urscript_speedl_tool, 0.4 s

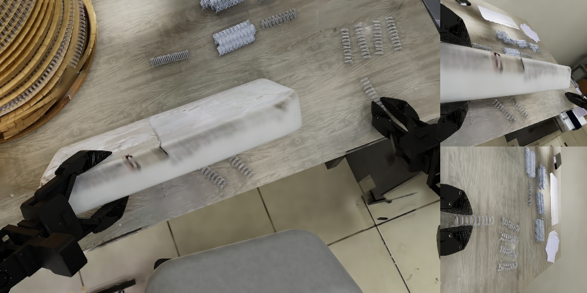R 290 840 324, -35 47 81, 92 1 39, 16. L -204 720 160, 54 53 65, 28 61 -74, 72. Camera 869, -4 96 27, 100 4 0

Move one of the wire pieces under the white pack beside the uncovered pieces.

speedl(in_tool([-0.022, 0.145, 0.046, -0.17, -0.02, 0.09]), a=5) # right
rq_move(254) # right
speedl(in_tool([0.000, 0.000, 0.000, 0.00, 0.00, 0.00]), a=5) # left
rq_move(131) # left
